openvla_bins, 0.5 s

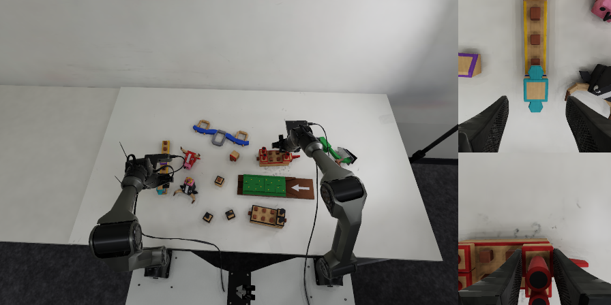R 243 -17 1066, -1 20 98, 100 -4 2, 31. L -276 126 974, 1 36 93, 100 -5 1, 60. Camera 996, -1 -48 -88

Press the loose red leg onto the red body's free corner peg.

128 131 132 128 128 128 0 128 128 128 128 128 128 152
